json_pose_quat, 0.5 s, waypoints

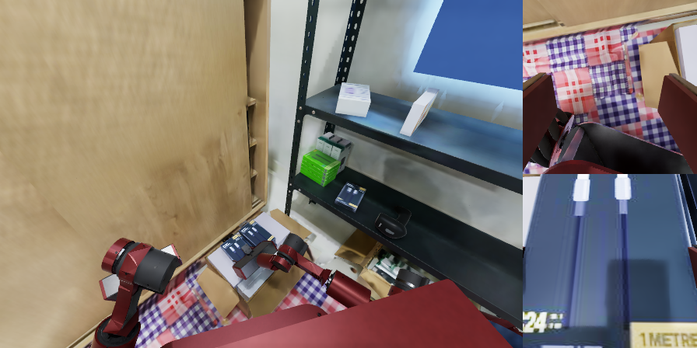R 548 -49 263, 59 34 -73, 49 -87 0, 84. L 426 216 473, 32 12 -94, 36 -93 0, 59. Base. Head -14 40. Camera 89 -14 1087, 74 -18 -64, -24 -97 0
{"right": {"position": [0.548, -0.049, 0.263], "rotation": [0.094, -0.900, -0.237, -0.353], "gripper": 0.084}, "left": {"position": [0.426, 0.216, 0.473], "rotation": [0.032, -0.968, -0.180, -0.172], "gripper": 0.059}, "base": [0.000, 0.000, 0.000], "head": [-0.243, 0.698]}

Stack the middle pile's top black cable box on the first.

{"right": {"position": [0.547, -0.047, 0.308], "rotation": [0.095, -0.900, -0.237, -0.354], "gripper": 0.076}, "left": {"position": [0.426, 0.217, 0.473], "gripper": 0.060}, "base": [0.000, 0.000, 0.001], "head": [-0.242, 0.697]}
